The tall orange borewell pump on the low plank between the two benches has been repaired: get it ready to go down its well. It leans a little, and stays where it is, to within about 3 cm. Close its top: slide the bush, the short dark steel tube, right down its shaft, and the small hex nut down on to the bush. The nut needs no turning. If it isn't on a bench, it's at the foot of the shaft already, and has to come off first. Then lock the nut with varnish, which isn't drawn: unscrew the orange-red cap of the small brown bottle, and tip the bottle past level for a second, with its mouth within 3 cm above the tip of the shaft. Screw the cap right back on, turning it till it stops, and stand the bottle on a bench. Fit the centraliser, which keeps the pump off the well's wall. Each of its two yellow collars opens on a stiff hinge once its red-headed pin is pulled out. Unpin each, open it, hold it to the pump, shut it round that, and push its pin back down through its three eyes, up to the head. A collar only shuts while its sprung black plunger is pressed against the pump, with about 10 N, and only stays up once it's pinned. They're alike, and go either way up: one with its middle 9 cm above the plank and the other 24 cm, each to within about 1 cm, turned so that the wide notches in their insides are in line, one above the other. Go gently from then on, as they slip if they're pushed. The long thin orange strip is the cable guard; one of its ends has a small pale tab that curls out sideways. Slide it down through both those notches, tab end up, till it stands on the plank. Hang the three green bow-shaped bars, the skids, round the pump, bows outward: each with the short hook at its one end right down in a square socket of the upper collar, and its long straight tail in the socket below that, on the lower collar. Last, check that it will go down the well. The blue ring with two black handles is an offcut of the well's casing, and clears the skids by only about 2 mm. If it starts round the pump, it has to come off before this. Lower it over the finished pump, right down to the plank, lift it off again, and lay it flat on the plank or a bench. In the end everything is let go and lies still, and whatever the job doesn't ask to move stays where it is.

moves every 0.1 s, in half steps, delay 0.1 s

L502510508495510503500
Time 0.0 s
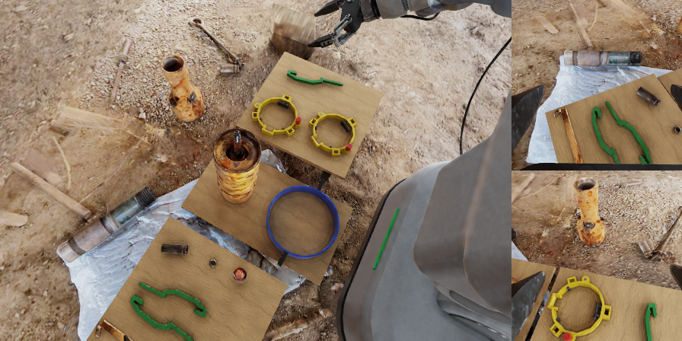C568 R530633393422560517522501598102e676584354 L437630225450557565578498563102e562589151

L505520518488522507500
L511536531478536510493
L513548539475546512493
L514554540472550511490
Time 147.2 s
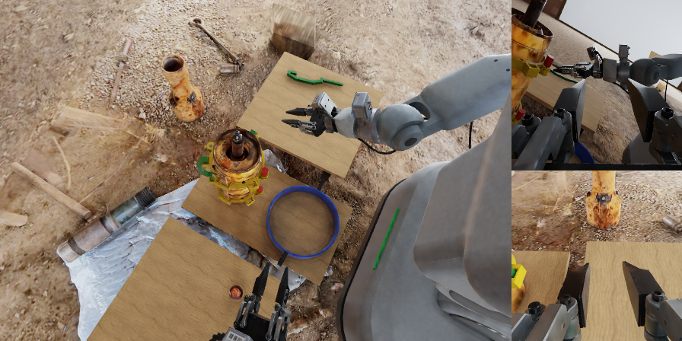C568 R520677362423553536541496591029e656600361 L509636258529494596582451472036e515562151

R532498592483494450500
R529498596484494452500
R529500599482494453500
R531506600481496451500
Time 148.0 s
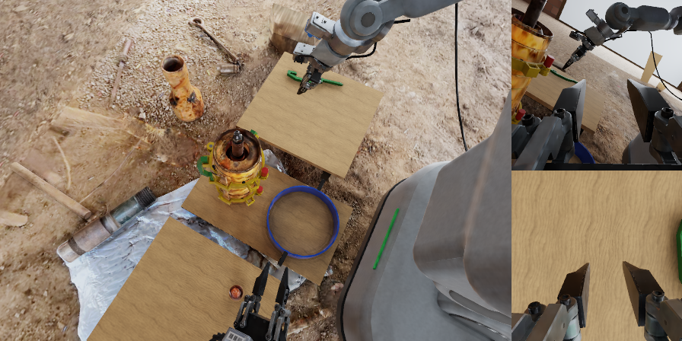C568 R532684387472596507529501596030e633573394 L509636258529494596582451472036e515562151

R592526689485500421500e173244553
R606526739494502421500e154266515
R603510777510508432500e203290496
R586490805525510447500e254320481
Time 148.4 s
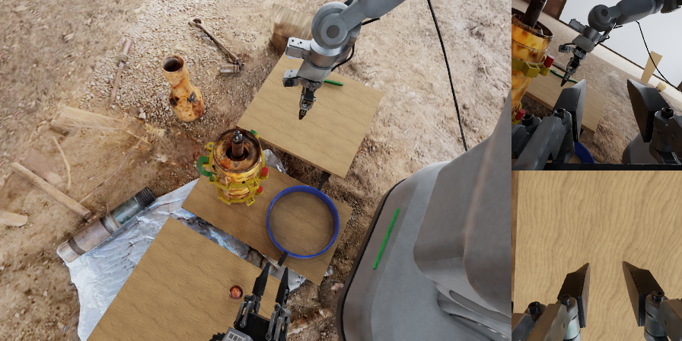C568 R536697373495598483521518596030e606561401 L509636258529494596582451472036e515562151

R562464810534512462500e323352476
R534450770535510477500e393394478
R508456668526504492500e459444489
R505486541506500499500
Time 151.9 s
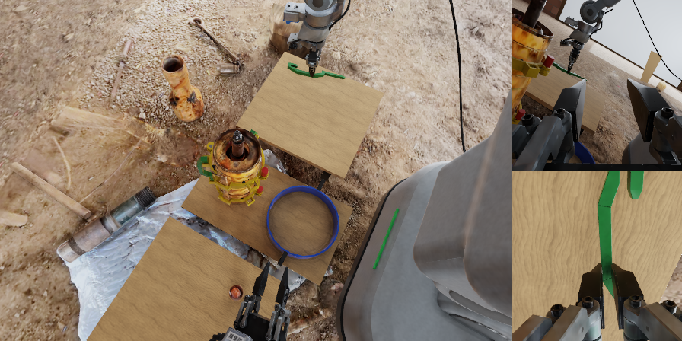C568 R545692409509600497525501597009e574536397 L509636258529494596582451472036e515562151

R467454378493482541492
R475474360492480542492
R471476356490480543492
R471478360490480543492e572528521
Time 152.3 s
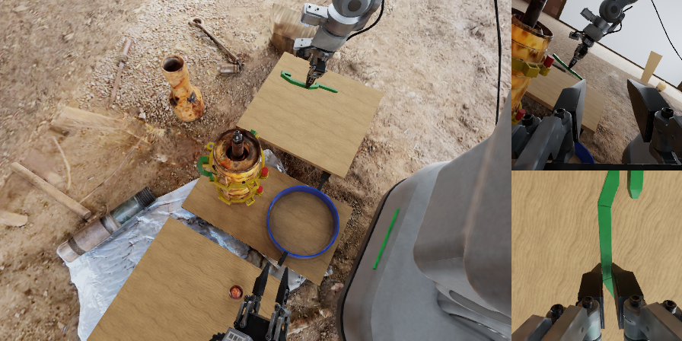C568 R536682387479598493510509599009e587526400 L509636258529494596582451472036e515562151

R470480363493480543492e566544520
R467480362491482544492
R468480359490480543492
R474482365492480542492
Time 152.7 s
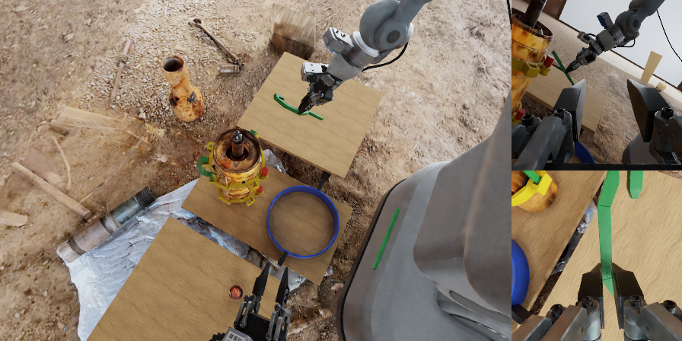C568 R528677361450585484491513599009e596534403 L509636258529494596582451472036e515562151

R474484365492480542492e496582500
R472486366492480542492e496596498
R470484370493482543492
R471486372494482542492
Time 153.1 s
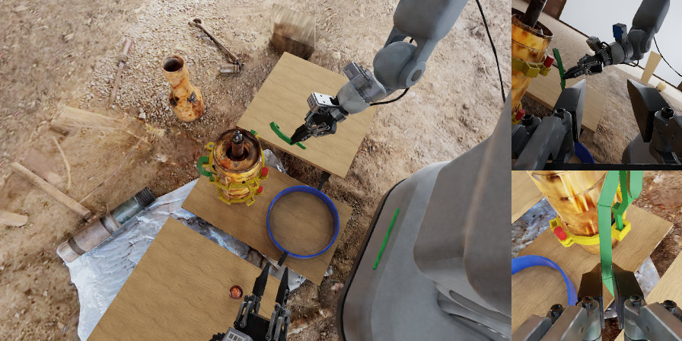C568 R520672334428563471471511595009e594550402 L509636258529494596582451472036e515562151

R472488371493482541492e492614474
R469488373492480542492e513622470
R467488381493484543492
R461486384495484544492
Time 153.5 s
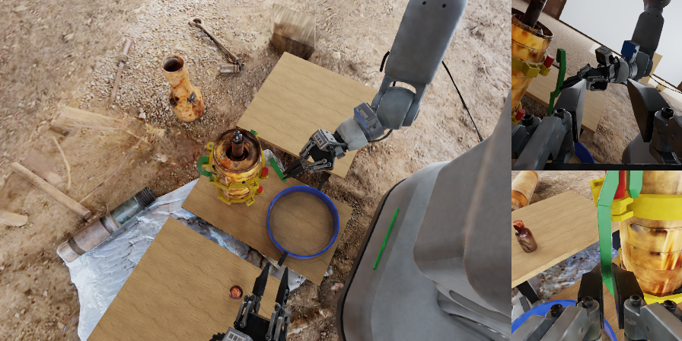C568 R514668308417536457455503589009e590571397 L509636258529494596582451472036e515562151

R463488383494480542492e497608442
R454498448496486530492e519572464
R445510517497496515492
R454508540502500508492
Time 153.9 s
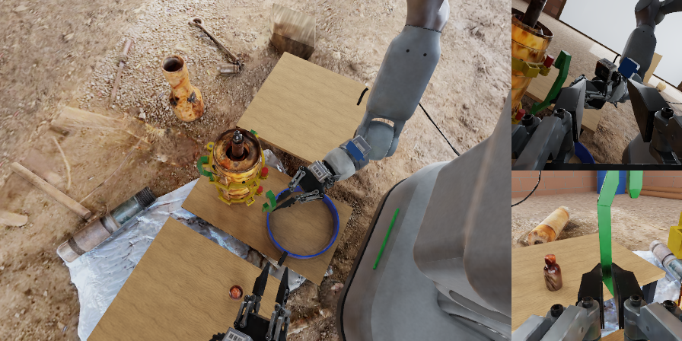C568 R506665290417512446445494583009e589588388 L509636258529494596582451472036e515562151

R473504529e523506503
R489500513e527508503
R494502510
hold
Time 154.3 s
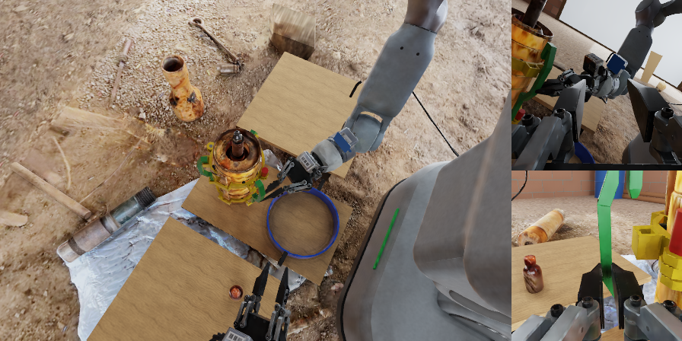C568 R501666296416511446445492583009e591589388 L509636258529494596582451472036e515562151

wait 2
R497504502
R496504505
R495506507497502499492e523514496
R493506508e529518495
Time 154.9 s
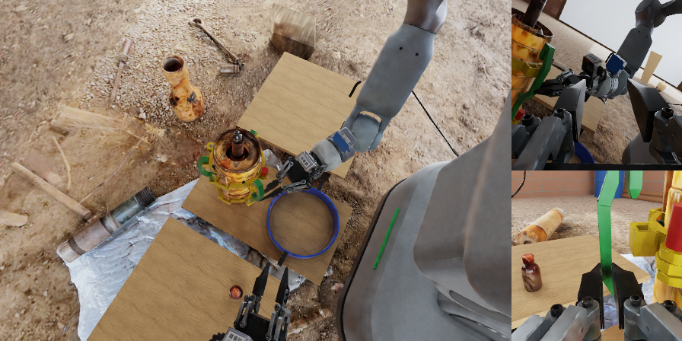C568 R500666296417511446445492583009e591589388 L509636258529494596582451472036e515562151

R493508511
R492510509
R495512507
R498508504e528518493
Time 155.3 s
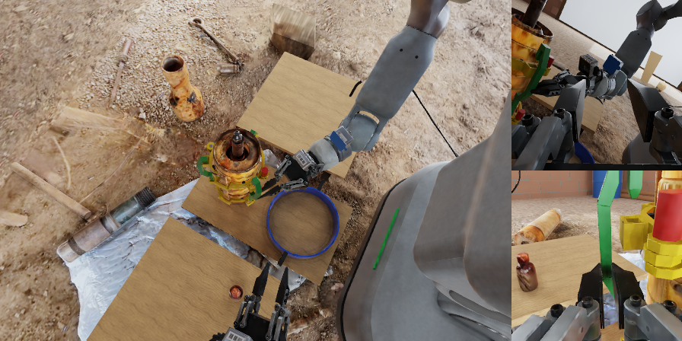C568 R499668298416511447446493584009e595591387 L509636258529494596582451472036e515562151

R498510501e535522489
R498512504
R499512503
R499512498
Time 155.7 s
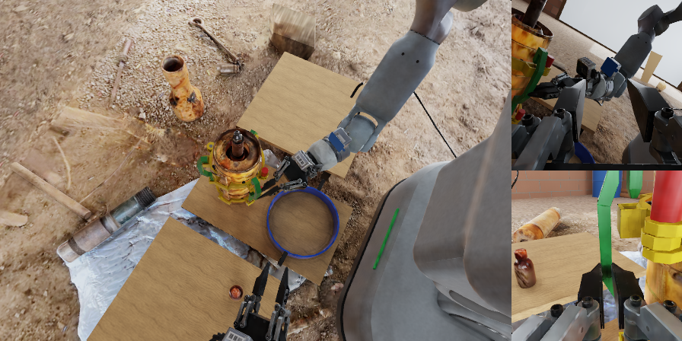C568 R499670298416511447446493584009e599594386 L509636258529494596582451472036e515562151

R499512498e523520487
R499510498e529522486
R498512504
R499516503
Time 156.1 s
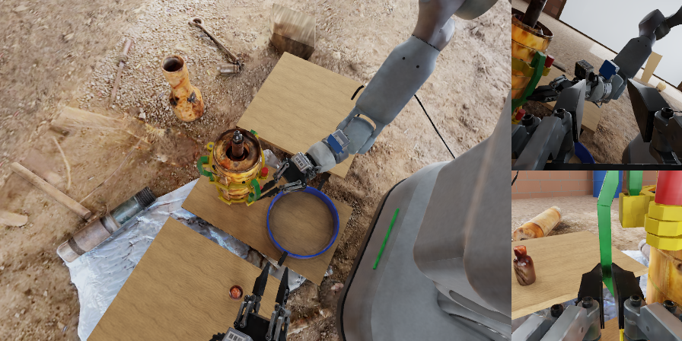C568 R499672298416511447446493584009e602597384 L509636258529494596582451472036e515562151

R498512501
R500514500e522518485
R500514500e527522482
R499510503
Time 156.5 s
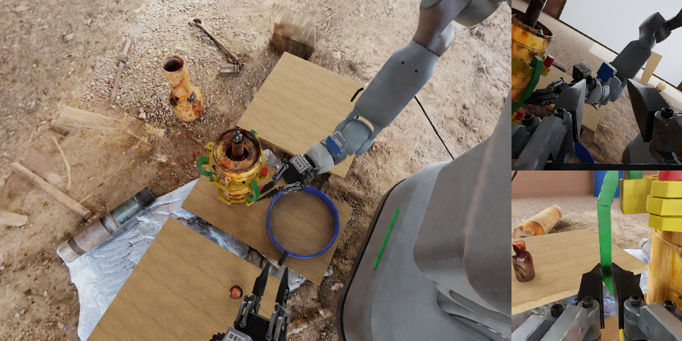C568 R498675298416510446446493584009e603599382 L509636258529494596582451472036e515562151

R499508503
R500508500
R500504500e516510491
Re516510491
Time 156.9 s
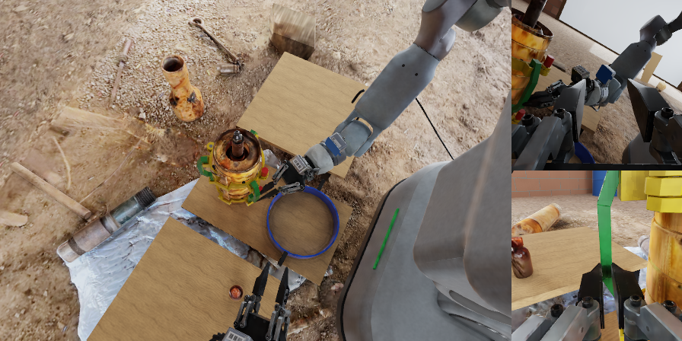C568 R498676298416511447446493584009e605601381 L509636258529494596582451472036e515562151

hold
hold
hold
hold
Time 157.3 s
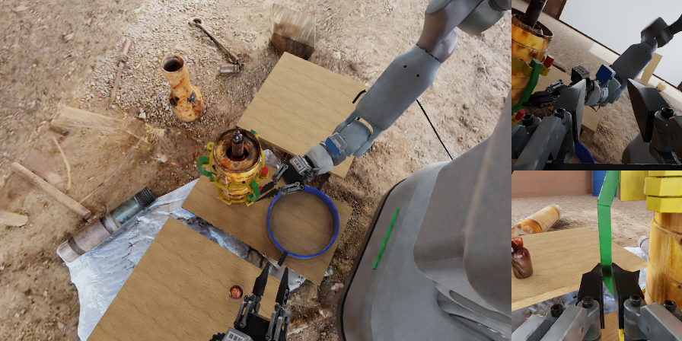C568 R498676298416511447446493584009e607602380 L509636258529494596582451472036e514562151

R500500500500500500514 L504516502492504509500
R500500500500500500510 L505534504484510516500
R500500500500500500507 L504550507476514527500
Re519510489 L504568511469518538500
R513500506e533506493 L504568511467520539500
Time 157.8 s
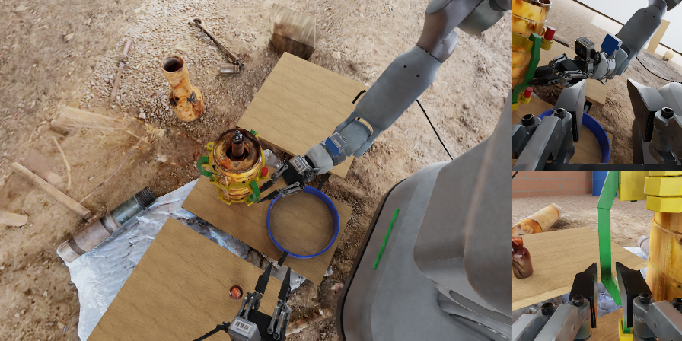C568 R498676298416511447446493584018e608602380 L511646259537514592587460471036e514560152

R524498518 L505566513469520538500
R561486523500500500507 L506566515470520540500
R592472524498500501507 L507566517470520540500
R611486529510492485512e593434539 L507564517469520538500
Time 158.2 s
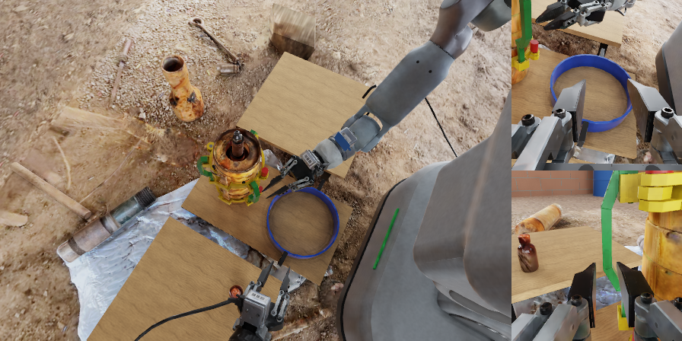C568 R507675302416511447446492584021e616598382 L513663260541548578591478465036e513559152

R616498530523482471509e592408549 L510564517469520538500e503524505
R594500543530478467508 L513572523470520540500e503544510
R576508540534474462500 L517578525471520537500
R564510540536474461505 L520582528481514523500
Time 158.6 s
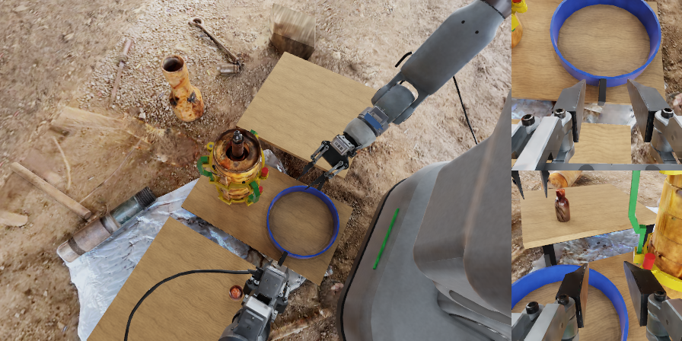C568 R530678311430539441433491574032e631582391 L514681261532576556589496455036e512565154

R564510540537474463500 L517584530491508512500
R566516539536472461500 L509574511494502506500
R564522540536472461500 L504552507
R541548523526480473500 L498528501
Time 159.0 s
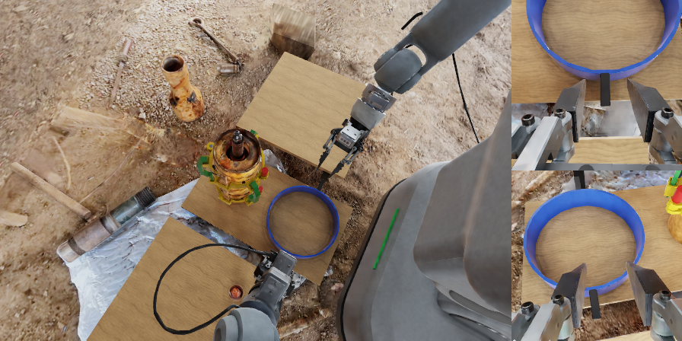C568 R546684320459573445418496557036e633569396 L517695266528583549587500450036e512577159

R522574506518486483500 L502510499
R511574496509492488500e474552487
R497554495e485544486
R496528498
